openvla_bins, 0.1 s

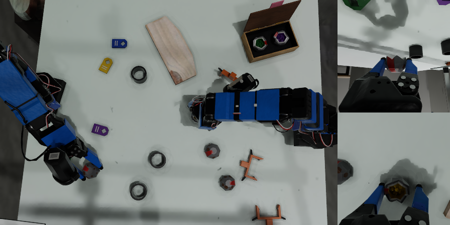R 79 10 706, 0 17 99, -60 -79 14, 47. L -181 128 635, 40 74 54, 85 -52 9, 37. Camera 722, 0 -16 -99

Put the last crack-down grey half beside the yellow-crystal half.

128 128 128 128 128 128 98 128 128 128 128 128 128 0
